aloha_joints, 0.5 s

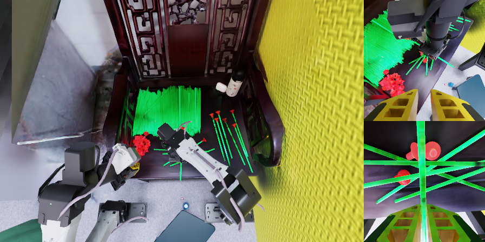R joints 41 101 71 -62 0 44, 225 -28 63, -5 -2 -100, -4 -100 2, 4. L joints -6 52 71 -77 33 39, 172 121 281, 39 -58 -71, -82 -57 2, 13. Camera 75 -45 906, 36 1 -93, -1 -100 -2
[-0.113, 0.903, 1.237, -1.347, 0.575, 0.674, 0.14, 0.718, 1.769, 1.232, -1.083, -0.005, 0.769, 0.04]

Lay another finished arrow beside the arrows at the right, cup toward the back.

[-0.113, 0.903, 1.237, -1.347, 0.575, 0.674, 0.13, 0.718, 1.749, 1.268, -1.102, -0.004, 0.769, 0.00]
